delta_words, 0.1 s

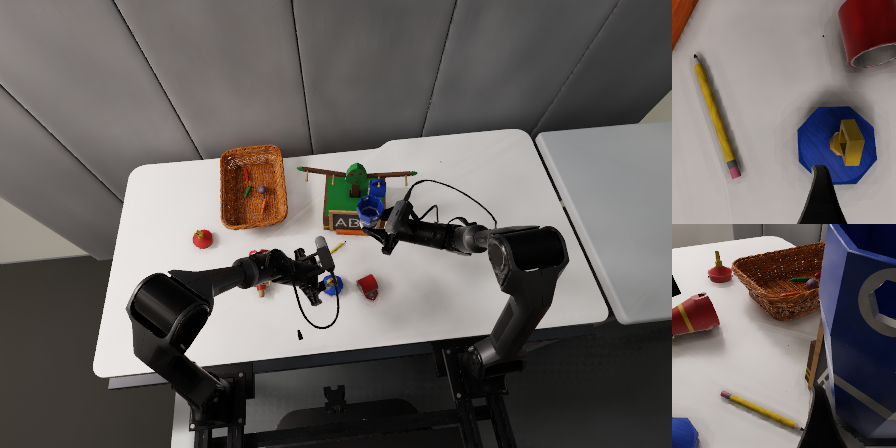R 78 832 443, -84 35 41, 43 -1 90, 43. L -45 899 314, 47 87 17, 33 0 -94, 39. Camera 982, -1 88 47, 100 1 0

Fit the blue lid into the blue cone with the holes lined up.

R tipaway 0 close 13 L right 4 down 5 away 1 tipaway 0
